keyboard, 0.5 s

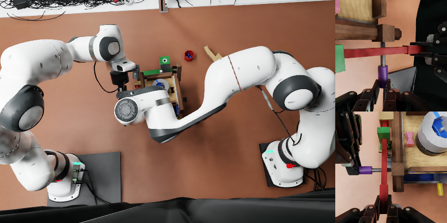R -135 953 334, -3 96 28, 99 -1 14, 15. L -205 975 390, 10 70 -71, 9 -71 -69, 16. Camera 1171, -1 94 35, 100 1 0

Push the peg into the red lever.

R> x14 L> d2 f1 w1 x16
